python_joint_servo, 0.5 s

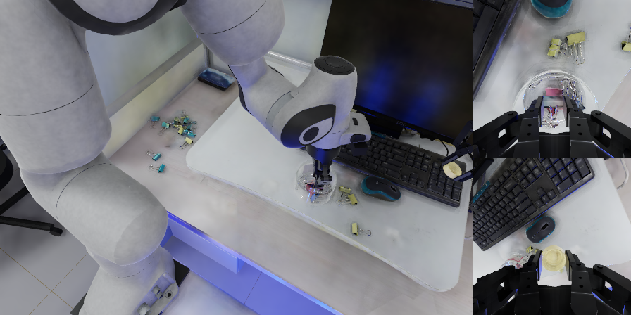R joints -7 -14 10 -143 29 128 -29, 440 -215 251, 1 35 -94, -53 -79 -30, 29. L joints -7 5 -27 -148 -3 159 -14, 389 34 115, 6 -11 -99, -88 -47 0, 24. Camera -112 -7 735, 56 31 -76, 48 -87 0
right.servo_j([-0.126, -0.238, 0.173, -2.502, 0.503, 2.226, -0.500])
right.gripper.move(0.029)
left.servo_j([-0.123, 0.091, -0.463, -2.583, -0.047, 2.771, -0.239])
left.gripper.move(0.024)

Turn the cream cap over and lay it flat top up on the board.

right.gripper.move(0.000)
left.servo_j([-0.122, 0.077, -0.465, -2.590, -0.059, 2.770, -0.229])
left.gripper.move(0.039)
